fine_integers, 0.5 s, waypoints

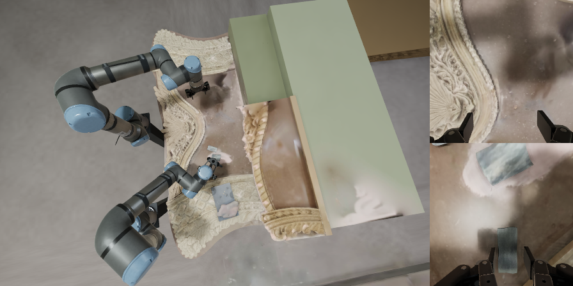R 455 -104 8, 0 0 -100, 76 -64 0, 41. L 477 378 217, 0 0 -100, 97 24 0, 83. Camera 496 -124 1191, 3 19 -98, 99 -16 1
45462,-10417,796,28459,13229,46,4071,47676,37798,21679,-19416,-24689,-73,8338

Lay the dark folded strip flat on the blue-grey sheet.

45301,-10418,-640,28413,13325,37,4099,47698,37797,21706,-19418,-24697,-95,8385
